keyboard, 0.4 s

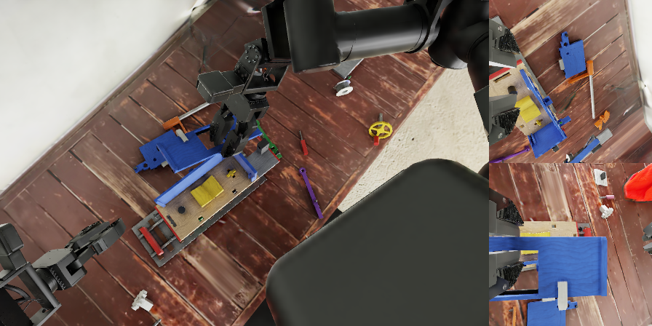R -53 695 234, -41 80 -44, -58 15 80, 18. L -294 709 57, 36 68 64, 86 -50 5, 33. Camera 953, 0 96 27, 100 0 0

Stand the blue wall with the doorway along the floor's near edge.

R> a37 s23 k11 e4 l10 x18 L> d36 r15 w27 k2 q13 l8 x1
